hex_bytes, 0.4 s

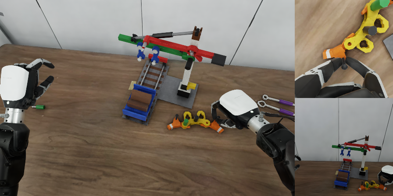R 233 731 303, -9 100 3, -57 -8 81, 4, tips -6 144 174, -3 168 169, -12 129 110, -34 125 105, -51 127 109. L -302 587 402, 53 59 61, 16 -78 61, 23, tips 52 134 169, 48 179 163, 41 132 105, 62 128 97, 78 128 96. Camera 759, -1 88 47, 100 1 0

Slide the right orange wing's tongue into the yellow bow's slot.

7F580F8078037FD7D8FFF800800800800800800800800800800800800800800800800800800800800800BB1800800800800800800800800800800800800800800800
